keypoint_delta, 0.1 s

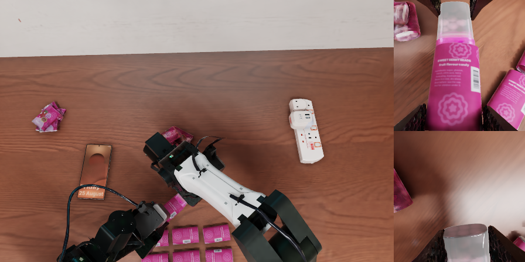R -9 848 223, 11 99 8, 67 -2 -74, 35. L -92 849 144, 57 66 49, 66 -1 -75, 42. Camera 920, 0 91 42, 100 0 0

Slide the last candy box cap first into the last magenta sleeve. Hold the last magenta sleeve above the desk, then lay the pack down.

R492500494503500496496500502 L500500500496499505503499497
